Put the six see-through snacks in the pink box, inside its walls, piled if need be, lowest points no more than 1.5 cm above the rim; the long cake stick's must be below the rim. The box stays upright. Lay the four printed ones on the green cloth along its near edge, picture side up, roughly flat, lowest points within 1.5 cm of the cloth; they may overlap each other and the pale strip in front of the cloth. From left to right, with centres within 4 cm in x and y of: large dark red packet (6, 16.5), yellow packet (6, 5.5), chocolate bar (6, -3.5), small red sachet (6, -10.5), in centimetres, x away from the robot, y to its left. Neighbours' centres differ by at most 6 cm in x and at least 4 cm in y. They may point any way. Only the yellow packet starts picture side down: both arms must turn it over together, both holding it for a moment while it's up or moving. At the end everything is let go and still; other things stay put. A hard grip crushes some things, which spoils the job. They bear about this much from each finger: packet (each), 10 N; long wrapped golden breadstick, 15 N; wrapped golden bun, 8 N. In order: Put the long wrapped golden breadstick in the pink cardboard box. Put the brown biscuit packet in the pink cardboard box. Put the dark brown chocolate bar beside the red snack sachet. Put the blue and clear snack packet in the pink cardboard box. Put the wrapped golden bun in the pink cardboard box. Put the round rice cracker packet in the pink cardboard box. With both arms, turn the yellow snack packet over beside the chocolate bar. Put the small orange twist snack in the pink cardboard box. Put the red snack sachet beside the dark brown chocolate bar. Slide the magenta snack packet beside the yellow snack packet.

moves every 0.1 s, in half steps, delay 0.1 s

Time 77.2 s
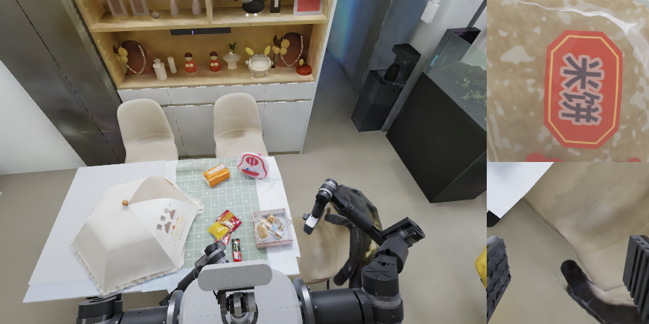C549 R574794388501600500562499579055e645751352 L449802351484598515572501569076e413791302

L553500531503532497500e503488530
L568500541505542496500e503484539
L581500543506550498500e503478547
L592500544506556498500e505474555
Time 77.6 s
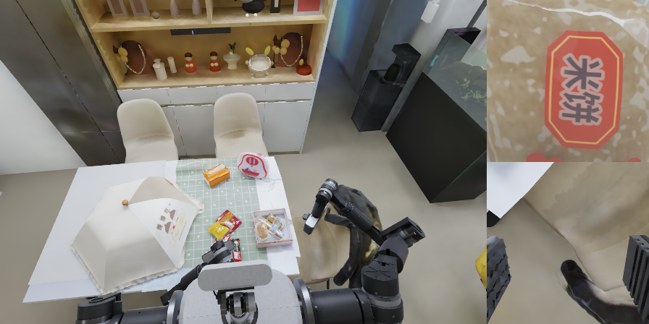C549 R574794388501600500562499579055e645751352 L462803357492598520588497547076e414789307

L600502544506564498500e505468559
L606504542506566498500e505464561
L609504537506568498500e506460565
L608506533508570500500e506454565
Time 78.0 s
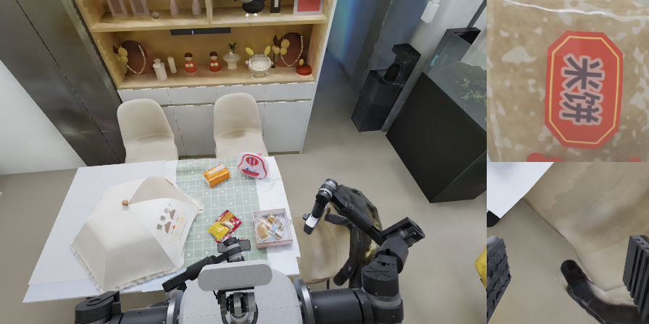C549 R574794388501600500562499579055e645751352 L484804366506597524600494500076e415782319

L603508533508568500500e507450567
L598510530508566500500e508446564
L592508530508564500500e510442564
L584508530508562500500e509440560
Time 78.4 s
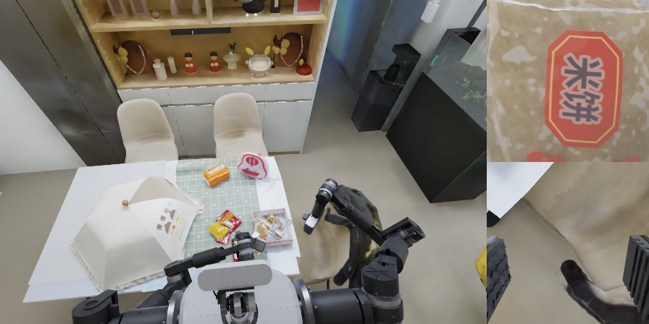C549 R574794388501600500562499579055e645751352 L507806371520595522586494449076e417772331

L575506535510556499500e510438557
L567504539512552497500e509438554
L558500543512546497500e508438548
L549496548513540496500e508438543
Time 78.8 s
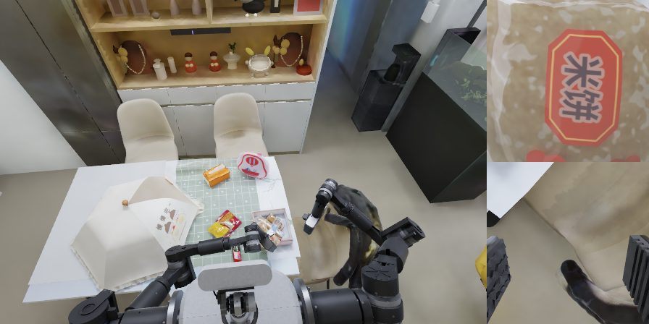C549 R574794388501600500562499579055e645751352 L523808377532593518556496417076e419761342

L544492552515536494500e507440540
L536488554515530494500e506444534
L528484554513526496500e508448529
L525482551513522496500e509454522
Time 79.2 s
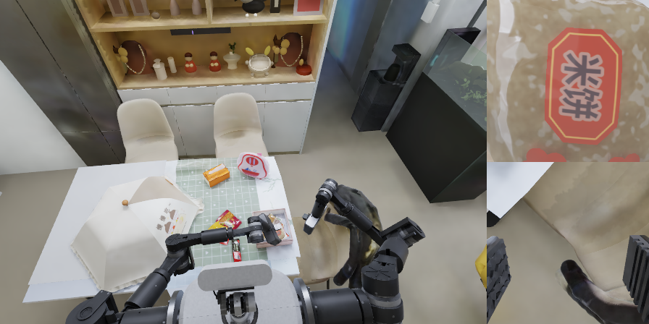C549 R574794388501600500562499579055e645751352 L533807387541589517532503405076e420749350

L520480548513516494500e506460519
L514484540509512495500e503468516
L509486531508508498500e503476512
L505492517e502486506
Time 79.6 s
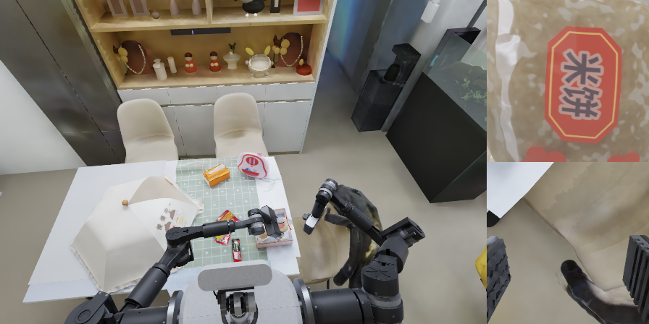C549 R574794388501600500562499579055e645751352 L537803396547586519520510403076e422742353

L502496506e499494502
hold
hold
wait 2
L498512501
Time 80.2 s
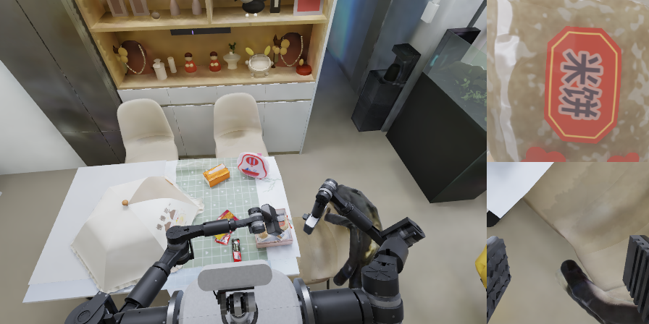C549 R574794388501600500562499579055e645751352 L538802397547586520519512403076e422741354

L498524501
L498532499
L499532498
L499520498e497494505
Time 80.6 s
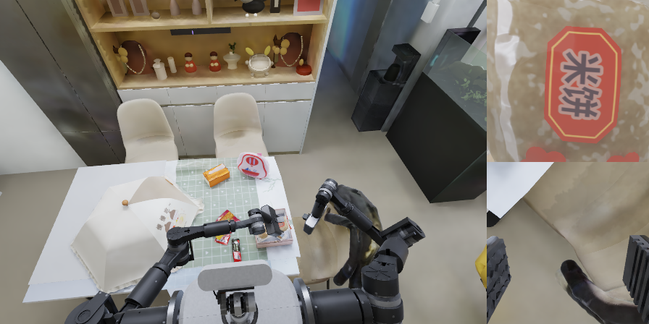C549 R574794388501600500562499579055e645751352 L538806398547586520519512403076e423742353

L499520498e496490507
L497524503
L496530501
L498530501
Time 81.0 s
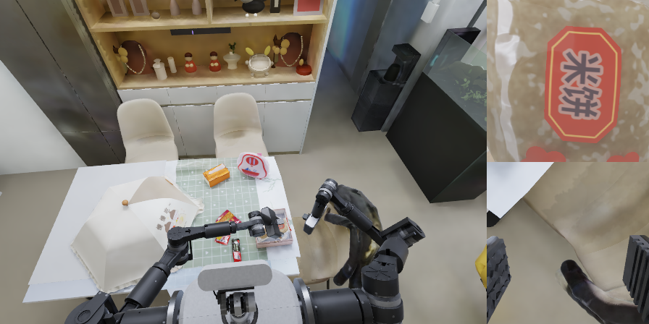C549 R574794388501600500562499579055e645751352 L538811397548586520519512403076e423742353

L499522498
L499510498499500498505
L499502498499500498505e495492506
Le500490506
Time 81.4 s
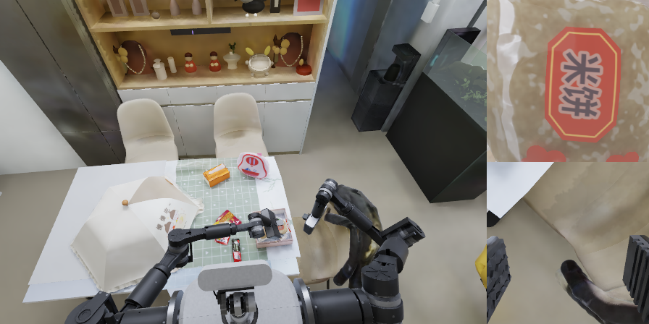C549 R574794388501600500562499579055e645751352 L538815397548586520520511403079e423744352

hold
hold
hold
L481464491
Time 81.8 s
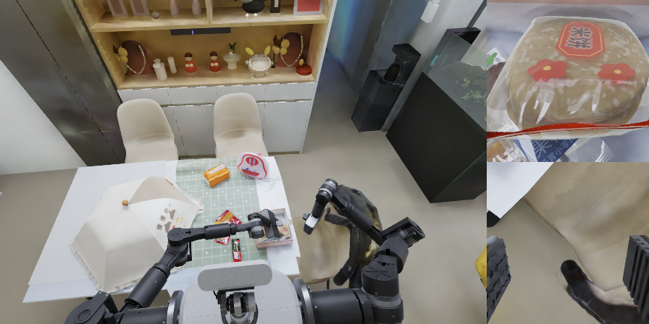C549 R574794388501600500562499579055e645751352 L538815397548586520520512403080e422743353

L462430484
L457428496
L464440506
L481466506
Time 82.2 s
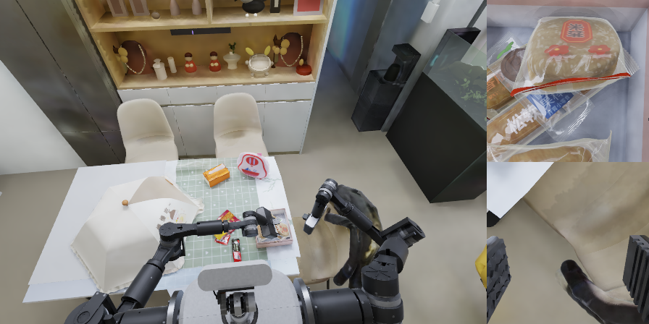C549 R574794388501600500562499579055e645751352 L531804395548586519519511403080e414739357

L493488504e492484509
Le499488504
hold
hold
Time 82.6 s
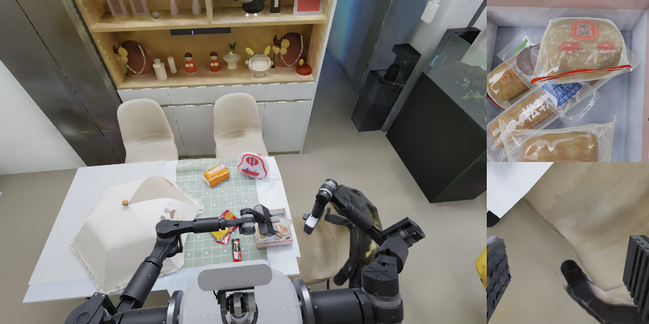C549 R574794388501600500562499579055e645751352 L530800396548586520520512403080e411737359

hold
L498502501e500498500
L491502505496494501500e498500501
L481504507492484500500e494504500
L474504512488478501500e489508499
L463506517486472502500e487510500
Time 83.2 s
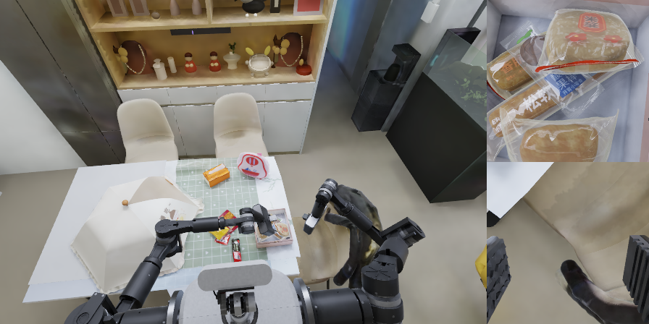C549 R574794388501600500562499579055e645751352 L527801397546587520527508404080e410737359

L459506516484466501500e481512499
L449510519479462500500e477514498
L443512521477456500500e476516497
L434512523477450500500e474518497
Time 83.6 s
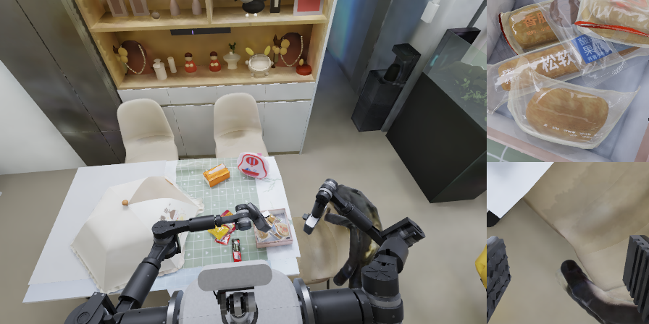C549 R574794388501600500562499579055e645751352 L518802401540590519552496415080e407739359

L429512521478448502500e472518496
L425514520476444503500e472518496
L422514518475442501500e471520494
L417516516476440503500e469520492
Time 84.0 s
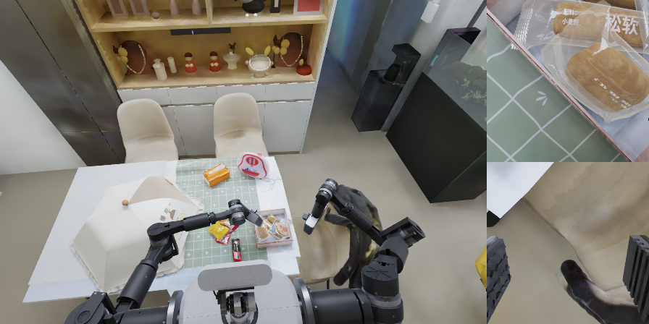C549 R574794388501600500562499579055e645751352 L502805405530594518582484445080e401743358

L414516512476440505500e469520492
L414516511476440505500e469520492
L412514507478438504500e468522491
L414514504481440506500e468520491
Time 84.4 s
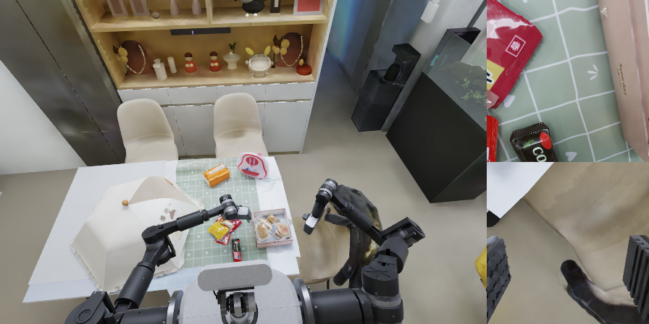C549 R574794388501600500562499579055e645751352 L484808407520597512598481490080e395747356

L415514502481442506500e470520490
L418512499483444505500e472518489
L424512497483448507500e474516489
L428512496486450508500e476514490
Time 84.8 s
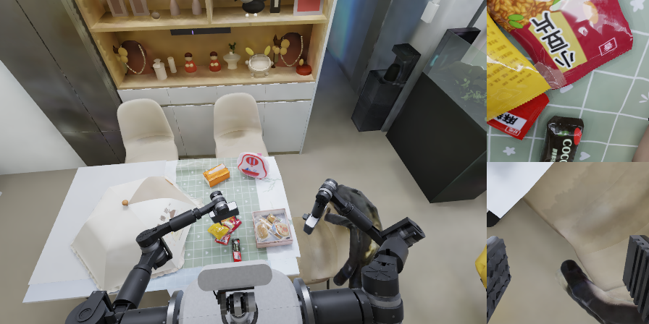C549 R574794388501600500562499579055e645751352 L467810407511599506593488535080e389751354

L438508493488456508500e479514492
L441508492490462507500e479514492
L452506493491466505500e481512491
L463506494493474504500e486508494
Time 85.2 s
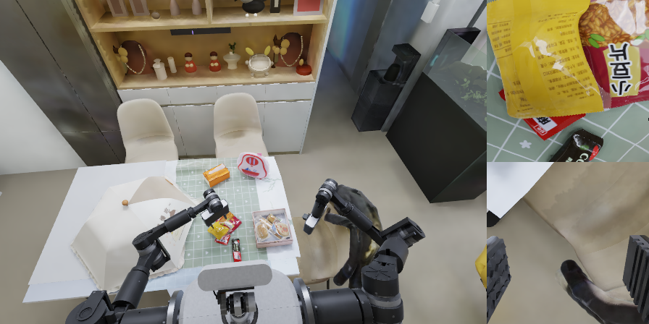C549 R574794388501600500562499579055e645751352 L454812406504600500577497563080e385753353

L472504496495482504500e488506495
L482502497499490502500e493504496
L494500500e496502499
hold
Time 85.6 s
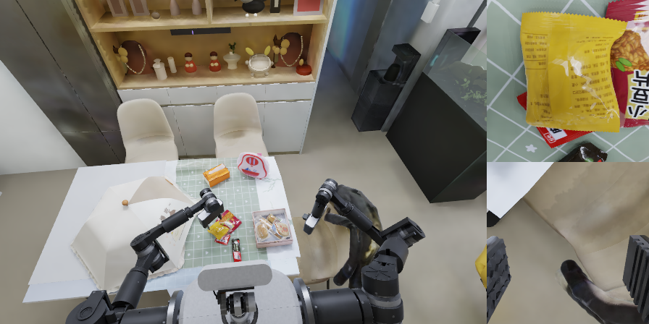C549 R574794388501600500562499579055e645751352 L449812405502600497569501572080e383755351

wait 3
L505524494505496496500e490520486
L511562482518490491500e471556456
L511572472518490491500e467566445
L503544474507498496500e482538468
